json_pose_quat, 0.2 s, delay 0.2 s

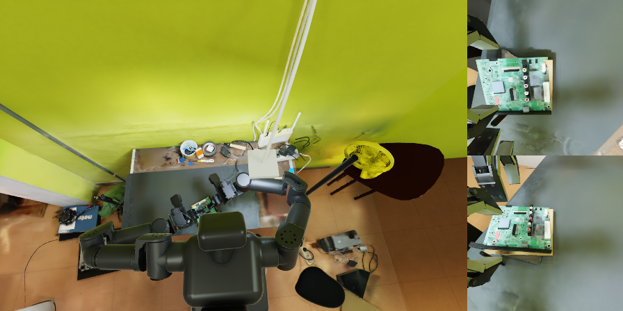R 245 56 120, -20 38 -91, 41 -81 -42, 64. L 193 153 106, 16 -30 -94, 44 -83 34, 81. Camera 13 -34 1352, 40 -2 -92, -5 -100 1
{"right": {"position": [0.245, 0.056, 0.120], "rotation": [0.211, -0.949, -0.230, 0.052], "gripper": 0.064}, "left": {"position": [0.193, 0.153, 0.106], "rotation": [0.168, 0.956, 0.235, 0.041], "gripper": 0.081}}

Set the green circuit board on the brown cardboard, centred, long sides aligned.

{"right": {"position": [0.251, 0.047, 0.146], "rotation": [0.210, -0.948, -0.235, 0.052], "gripper": 0.067}, "left": {"position": [0.189, 0.163, 0.132], "rotation": [0.168, 0.956, 0.235, 0.040], "gripper": 0.083}}
